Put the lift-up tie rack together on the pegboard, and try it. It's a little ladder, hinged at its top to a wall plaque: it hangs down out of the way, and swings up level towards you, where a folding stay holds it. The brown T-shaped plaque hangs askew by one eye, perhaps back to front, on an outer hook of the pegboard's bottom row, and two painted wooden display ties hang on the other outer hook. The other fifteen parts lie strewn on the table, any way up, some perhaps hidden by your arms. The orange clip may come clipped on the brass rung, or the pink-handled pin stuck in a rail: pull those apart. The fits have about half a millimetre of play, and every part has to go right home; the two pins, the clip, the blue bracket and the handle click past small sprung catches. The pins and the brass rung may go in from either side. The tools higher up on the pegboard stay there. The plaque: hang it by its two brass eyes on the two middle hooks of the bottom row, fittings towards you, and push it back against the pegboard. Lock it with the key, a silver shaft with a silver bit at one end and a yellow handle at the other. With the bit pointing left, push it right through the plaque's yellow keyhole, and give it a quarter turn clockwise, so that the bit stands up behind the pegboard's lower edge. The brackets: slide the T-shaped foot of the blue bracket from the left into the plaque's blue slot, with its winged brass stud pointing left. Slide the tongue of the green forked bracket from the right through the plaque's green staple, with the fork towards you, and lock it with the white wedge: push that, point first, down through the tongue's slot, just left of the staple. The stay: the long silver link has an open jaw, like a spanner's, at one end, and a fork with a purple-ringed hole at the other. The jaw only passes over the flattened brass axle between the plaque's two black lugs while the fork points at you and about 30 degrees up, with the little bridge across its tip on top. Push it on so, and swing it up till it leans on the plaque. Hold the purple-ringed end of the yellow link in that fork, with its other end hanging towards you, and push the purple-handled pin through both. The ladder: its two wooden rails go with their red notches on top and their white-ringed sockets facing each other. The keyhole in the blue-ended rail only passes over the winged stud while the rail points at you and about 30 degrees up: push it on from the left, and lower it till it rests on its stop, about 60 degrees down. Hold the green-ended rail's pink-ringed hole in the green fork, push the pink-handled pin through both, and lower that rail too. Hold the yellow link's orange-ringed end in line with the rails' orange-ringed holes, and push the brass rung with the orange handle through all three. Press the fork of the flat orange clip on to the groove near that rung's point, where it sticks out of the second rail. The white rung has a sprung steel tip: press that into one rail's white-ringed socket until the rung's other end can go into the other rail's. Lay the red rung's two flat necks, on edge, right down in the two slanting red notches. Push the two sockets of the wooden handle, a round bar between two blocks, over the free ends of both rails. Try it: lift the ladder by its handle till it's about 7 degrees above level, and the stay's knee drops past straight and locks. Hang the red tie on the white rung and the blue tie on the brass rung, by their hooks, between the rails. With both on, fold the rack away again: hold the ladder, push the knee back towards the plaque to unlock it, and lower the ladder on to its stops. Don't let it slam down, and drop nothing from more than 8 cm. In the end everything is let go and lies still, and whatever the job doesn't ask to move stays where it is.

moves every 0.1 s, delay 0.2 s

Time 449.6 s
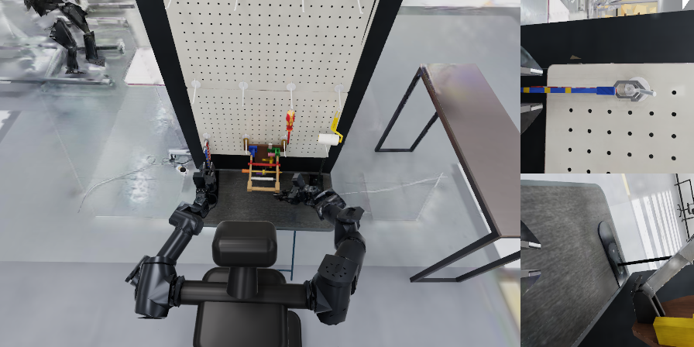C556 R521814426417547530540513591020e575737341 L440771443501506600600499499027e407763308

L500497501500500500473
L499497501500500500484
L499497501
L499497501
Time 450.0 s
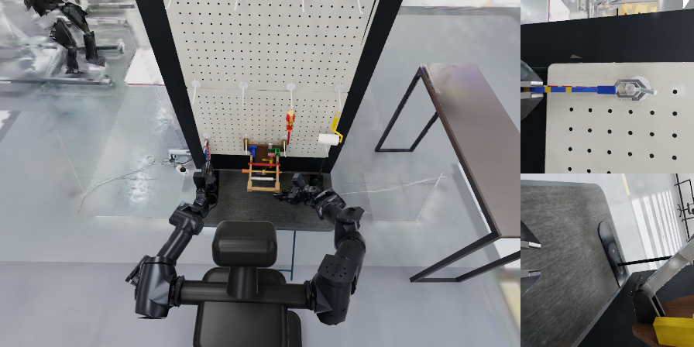C556 R521814426417547530540513591020e575737341 L440771443501506600600499499005e407763308

L498497501
L498497501
L498497501
L498497501
L498497501
L499498501
L499498501
hold
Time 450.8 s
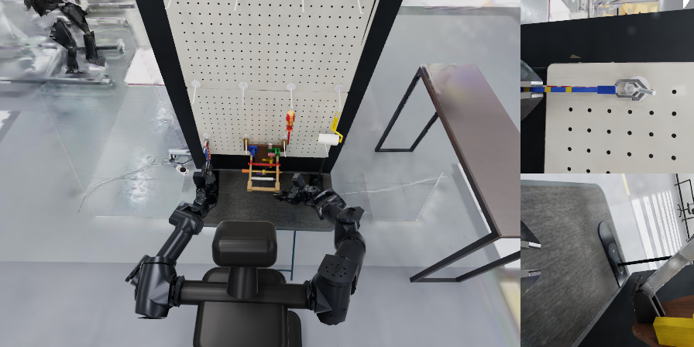C556 R521814426417547530540513591020e576737341 L440770443501506600600499499005e407763308

hold
R500498500502502500500 L500498501
R500496500503504500500 L500496501
R500490497506507501500 L499494500502500500496
R499486496509511501500 L498492500
R499483493511513501500 L495494500
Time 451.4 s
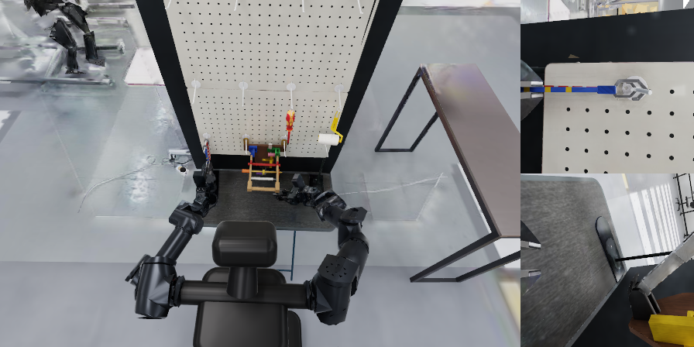C556 R520812427420545538547508588020e581736339 L440769443501505600600499499005e406763308

R499484491511513501500 L493496500
R499484491510513501500 L490499497
R498484491511513501500 L489501493
R497484492510512501500 L491503484
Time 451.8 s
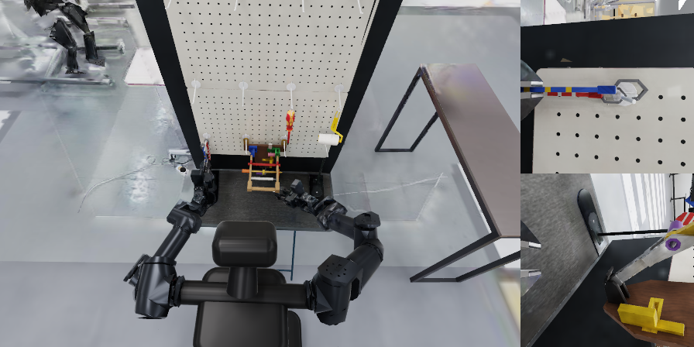C556 R521804426430536562564494576020e591734333 L438766443501504600600499499005e404762307

R497487492509512501500 L494504477
R498490494507508501500 L500508473500502499496
R497495494503504501500 L504510472500505499496
R500498497 L513517476499510498496
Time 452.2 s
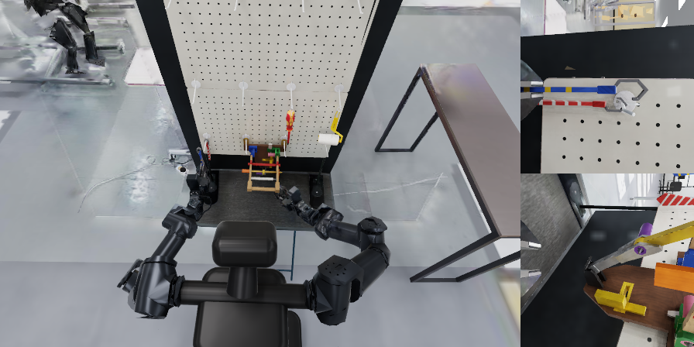C556 R520798424441526577576485563020e595734329 L435767435502504600600498498005e400762301

R499500498e501504495 L519521480498513496496
R500502499e500504495 L525524484498515495496
L528525487499516496496
L517518492499510498496
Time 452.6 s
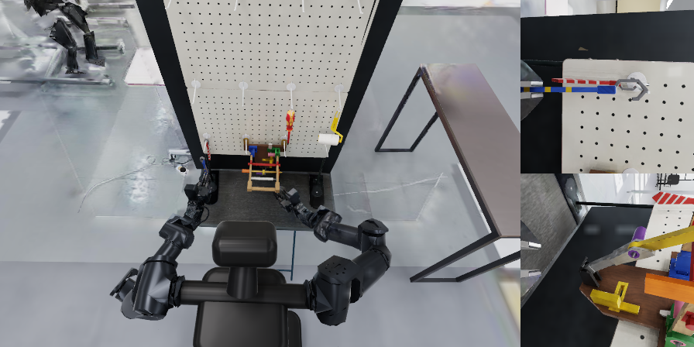C556 R520797424443525578577484561020e596734328 L443773427520504598598493480005e398762295

L519515495501508497496
L530513496504511495496
L530515497503510496496
L529511499504508496496
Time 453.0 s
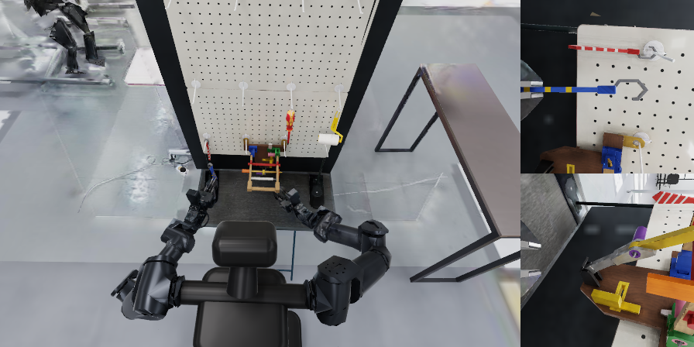C556 R520797423443525578577484562020e596735327 L453779424536500593593489464005e400763296

L533509500505509495496
L537512499505510495496
L536511500506509496496
L537511501506509495496
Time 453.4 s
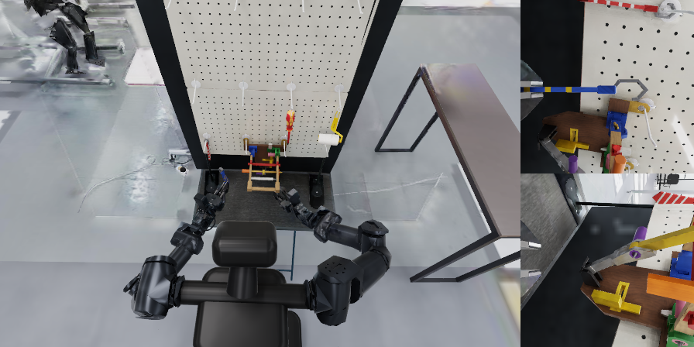C556 R520797423443525578577484562020e596735327 L466783424548490587586486451005e409766300

L536510501505510495496
L535510501505511497496
L536509502505513499496
L526506502503509499496
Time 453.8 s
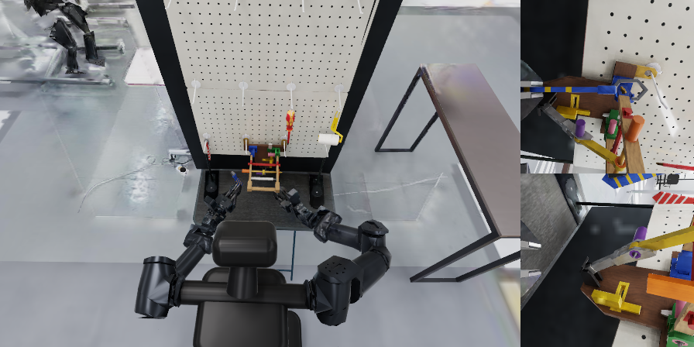C556 R520797423443525578577484562020e596735327 L480786423560480578577486437005e421767308

L521502504501510503496
L524502503500515506496e496489526
L524499504500517508496e493486530
L524500503501518510496
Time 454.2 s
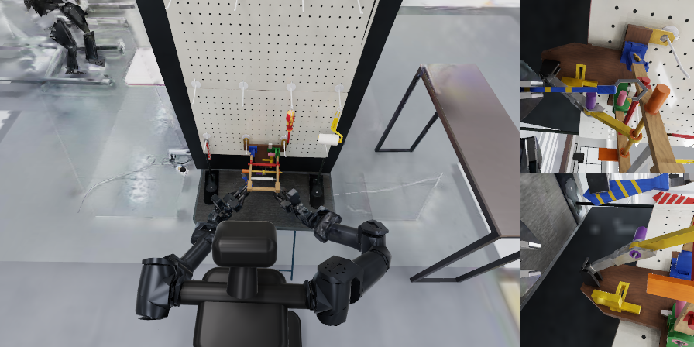C556 R520797423443525578577484562020e596735327 L491788424573480566565489425005e426764318

L523499503500517510496
L523499505500517510496
L522497504501515508496
L518498505500510506496
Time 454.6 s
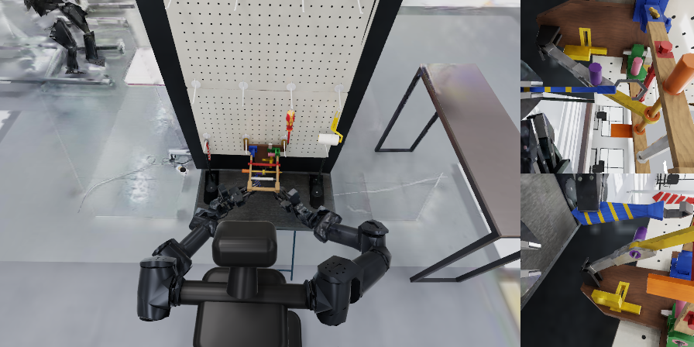C556 R520797423443525578577484562020e596735327 L500788425589491544544497410005e427759328

L515500503500508504496
L512500503500505502496
L511500503500502502496e508491511
L511500501e506493509
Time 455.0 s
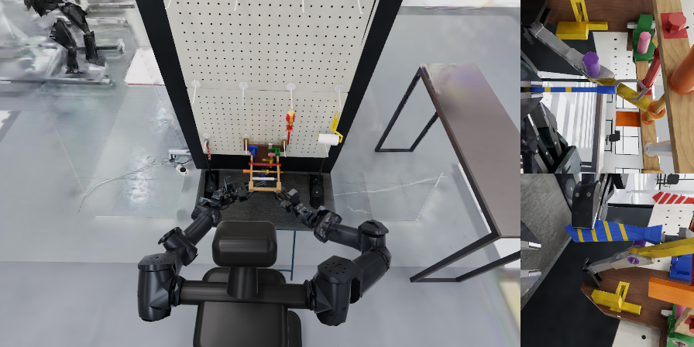C556 R520797423443525578577484562020e596735327 L505788427594497534534499406005e431754336

L510501499500503502496
L509501499500503501496
L510501499
L510501499
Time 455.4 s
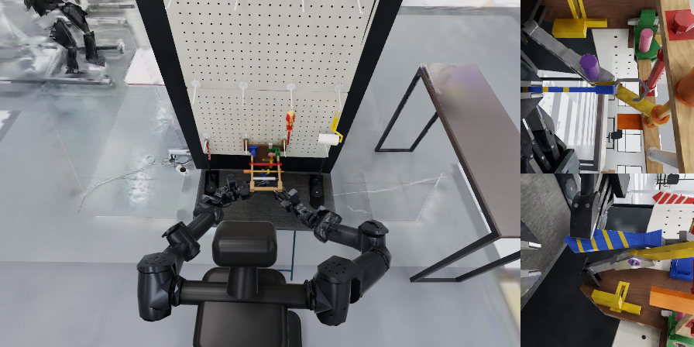C556 R520797423443525578577484562020e596735327 L508788428595498532532499405005e434751339

L507500498
L505500498
L504500498
L504500498
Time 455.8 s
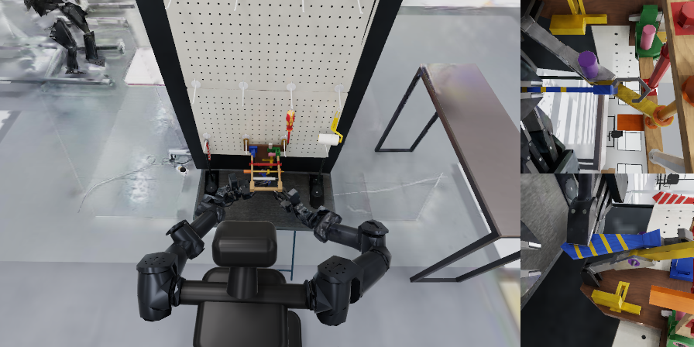C556 R520797423443525578577484562020e596735327 L509788428595498532532499405005e437750340

L504500498
L503500498
L503500498
L503500498
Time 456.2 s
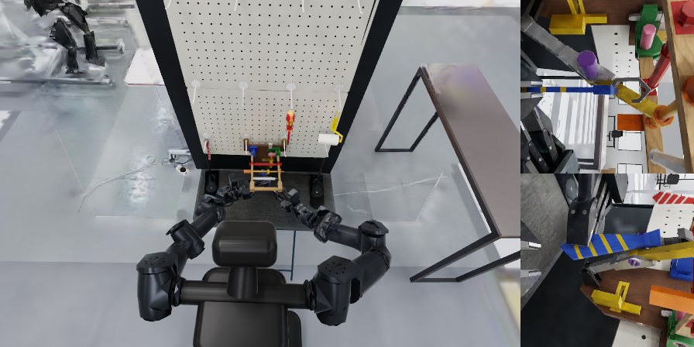C556 R520797423443525578577484562020e596735327 L510788428595498532532499405005e437750340

L503500498
L503500498
L503500498
L503500498
L504500498
L500501497500501502496
L495501497499500503496
L489502496499500505496
L486504495498500506496
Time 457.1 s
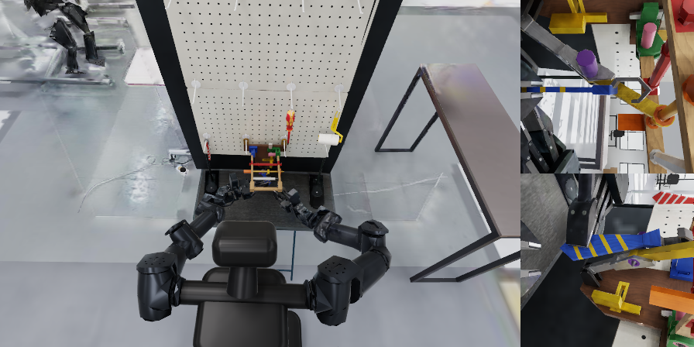C556 R520797423443525578577484562020e596735327 L509788428595500532532500405005e433751339

L483504496498499507496
L485504496498500507496
L490502496499500504496
L492502498499499504496
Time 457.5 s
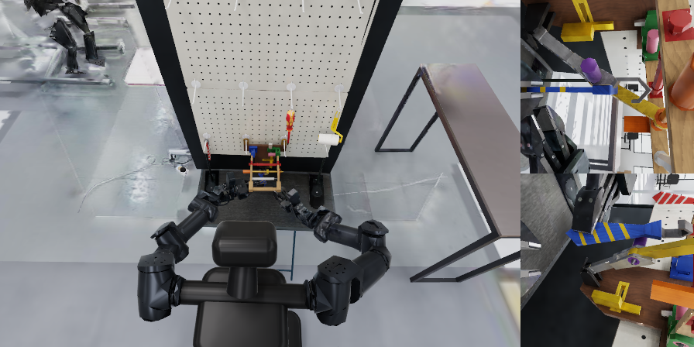C556 R520797423443525578577484562020e596735327 L503789427594510532533500405005e421752337

L492504497498499505496
L491503498498500505496
L492503498499500504496
L492502499499499504496
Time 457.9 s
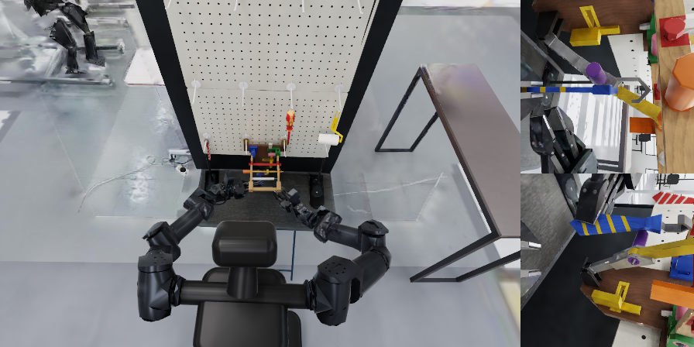C556 R520797423443525578577484562020e596735327 L500789426593516533533500406005e415751336

L491502499499499504496
L493501499499500503496
L496501500e493495502
hold
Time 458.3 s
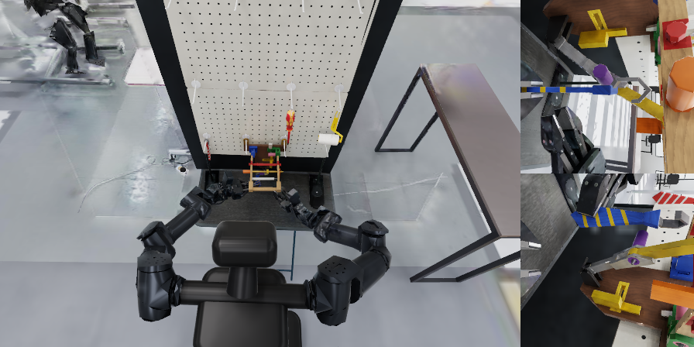C556 R520797423443525578577484562020e596735327 L498790426592521533534500406005e411750335

hold
L498501500
L498501501
hold
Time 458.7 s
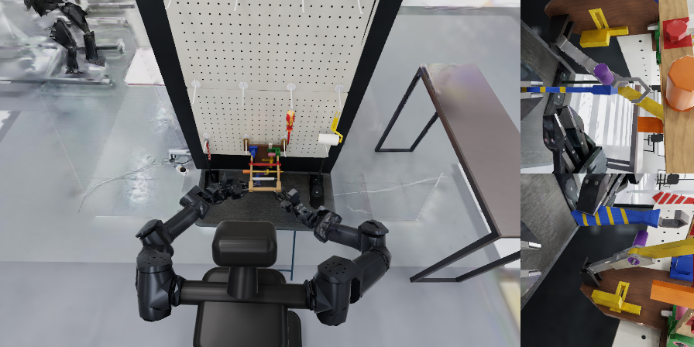C556 R520797423443525578577484562020e596735327 L497790426592522533534501406005e410749336

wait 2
L498497500
L497495501500499501496
L496491501
L496487501500500501496
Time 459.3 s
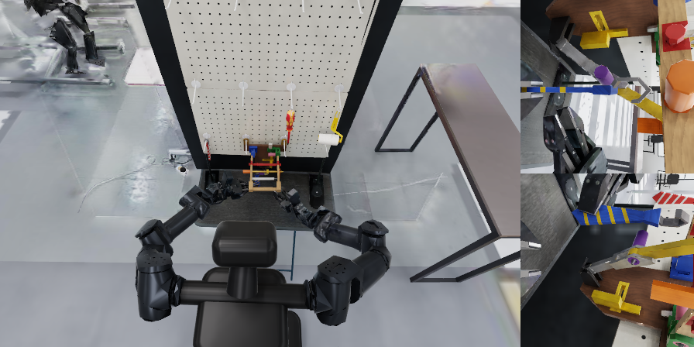C556 R520797423443525578577484562020e596735327 L497790426591522534534501406005e409749336

L497484501
L499482501
L500483501
L499485501
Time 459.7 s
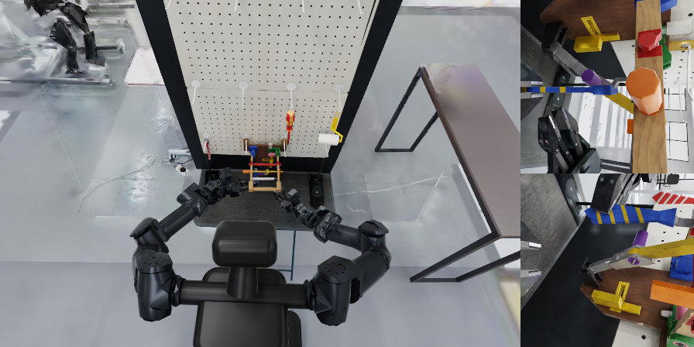C556 R520797423443525578577484562020e596735327 L496784426591523534534501406005e405747336

L499491499
L500495497
L502499494
L502501491
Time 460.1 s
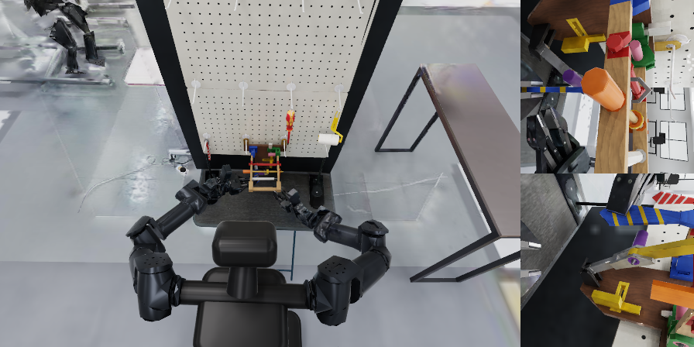C556 R520797423443525578577484562020e596735327 L496780426591523534534501406005e403746335

L502503490
L502505491
L501505494
L500507497
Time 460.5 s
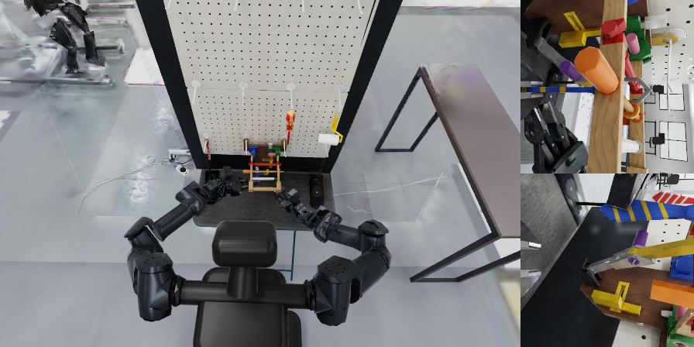C556 R520797423443525578577484562020e596735327 L497780423591523534534501406005e402746334

L500508498
L500508498
L501506498
L500506498
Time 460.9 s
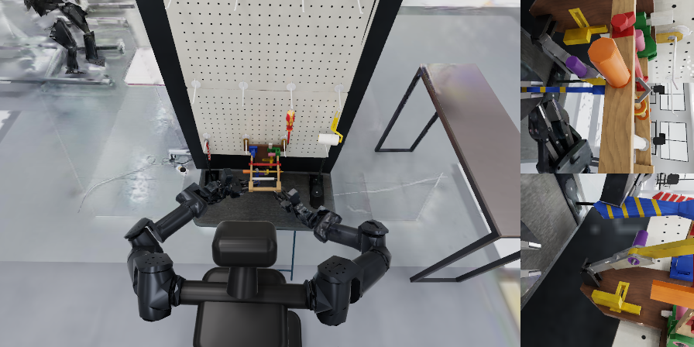C556 R520797423443525578577484562020e596735327 L497782423591523534535501406005e402747334

L501505498
L501504498
L501502498
L500502498
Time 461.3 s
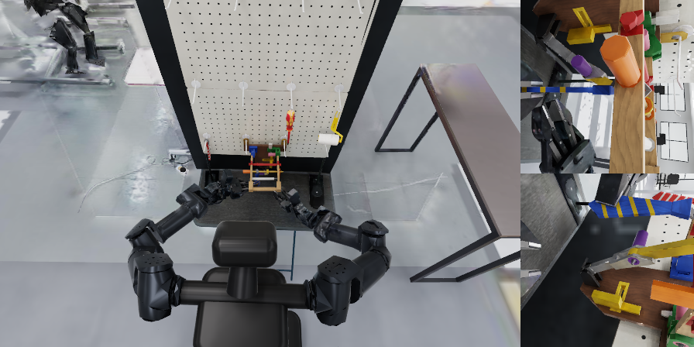C556 R520797423443525578577484562020e596735327 L497783423591523534535501406005e403747333

L500502498
L500502498
L500501499
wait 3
L500501500500500501514
L500500500500500500506
L500499500500500500510
L500499500500500500506
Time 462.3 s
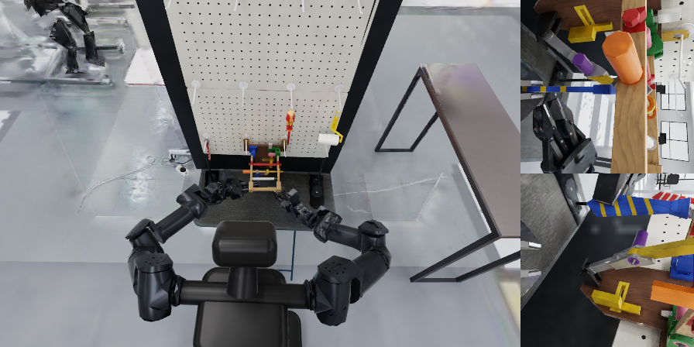C556 R520797423443525578577484562020e596735327 L497783422591524534534501406012e402747333

L496498499500500500507
L491497497
L483496495
L478495493
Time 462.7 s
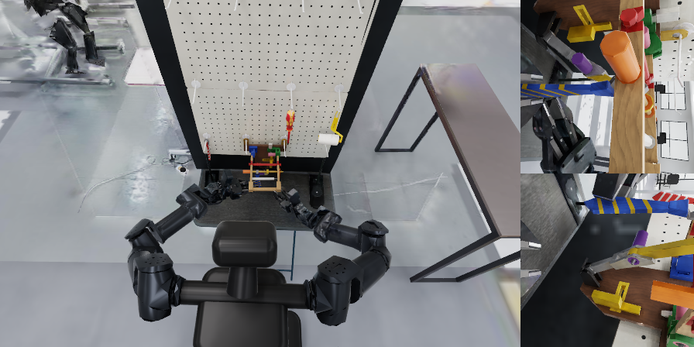C556 R520797423443525578577484562020e596735327 L496783422591523534534501406018e400747332

L474492496500495500500
L473490499500492500500
L473487505500488500500
L473485511499485500500
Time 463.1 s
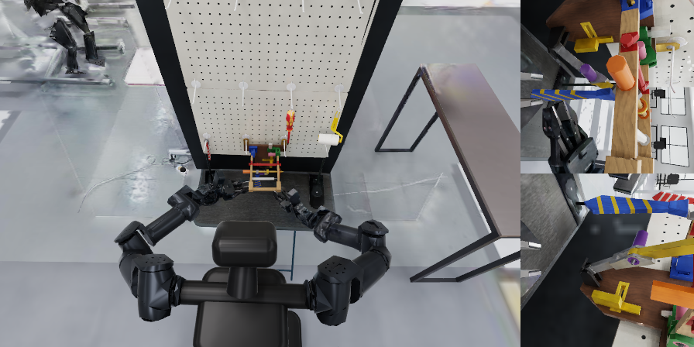C556 R520797423443525578577484562020e596735327 L486780420589523539540501408019e393745328

L475483512499483500500
L474483513500482500500
L474483512500483500500
L473484513499482501500
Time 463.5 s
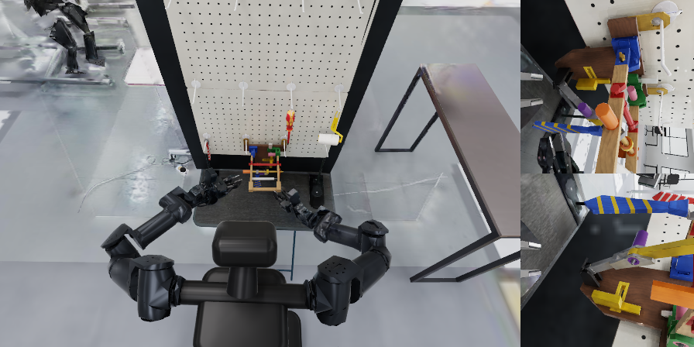C556 R520797423443525578577484562020e596735327 L475773426577524560561500421019e386742323

L474483513499482501500
L475482513500483500500e496501492
L474483513500482500500e498503493
L474483513500482499500
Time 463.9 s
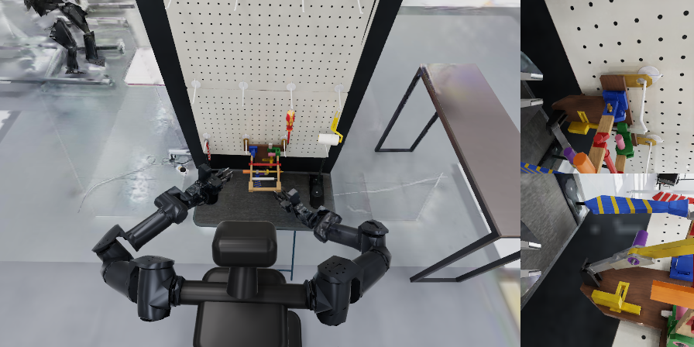C556 R520797423443525578577484562020e596735327 L464767432558526577580501440019e382741320

L476482513500483500505
L474482514499482500505
L477482513500483500500
L481482512501486500500
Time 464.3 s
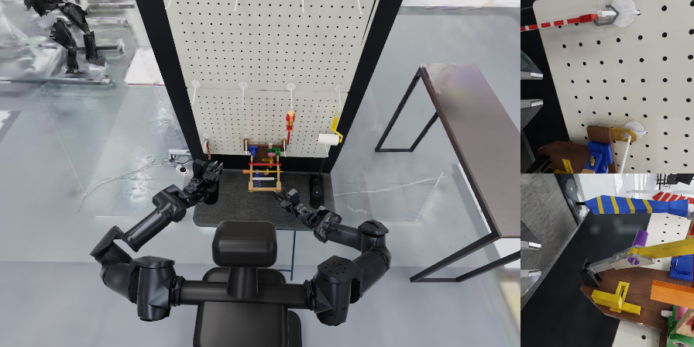C556 R520797423443525578577484562020e596735327 L452761438534527590593500464022e382741320

L486486509500489499500
L488488508500491500500
L490490506500493500500
L492491505500494500500
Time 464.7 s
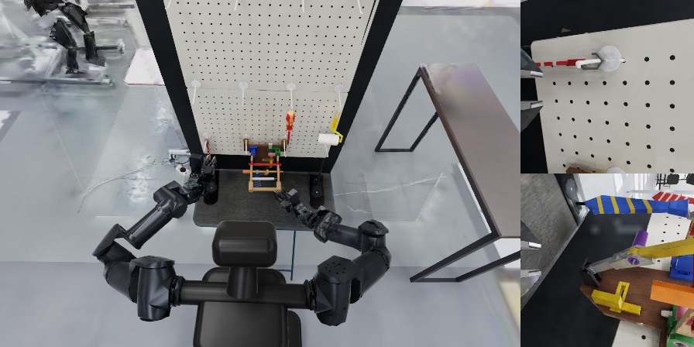C556 R520797423443525578577484562020e596735327 L445757442518528594598500481023e384742321

L493492505500495500500
L495493504501496499500
L495495503501496500500
L495496503500496500500
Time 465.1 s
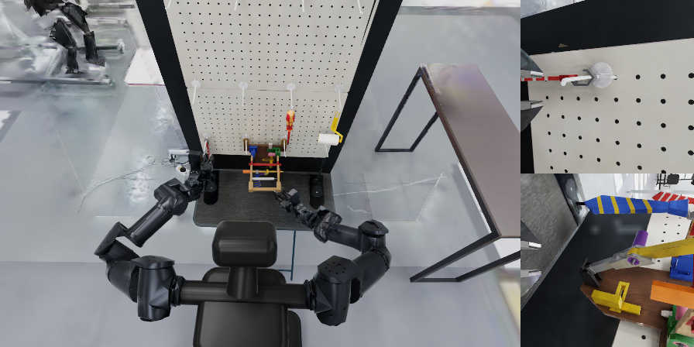C556 R520797423443525578577484562020e596735327 L442754443511527596599500489023e385742322

L494496504500496500500
L494494504500496500500
L496496503
L499497502
